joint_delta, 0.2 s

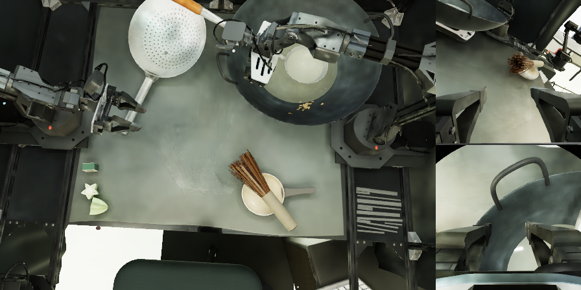R joints -17 -6 12 2 65 -7, 103 -89 217, 5 34 -94, 99 -16 -1, 40. L joints -6 -45 84 2 -26 -28, -29 194 156, -11 -97 -21, -88 0 47, 54. Camera -284 -27 1012, 22 1 -98, 6 -100 1

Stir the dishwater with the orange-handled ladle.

R450496491513515463501
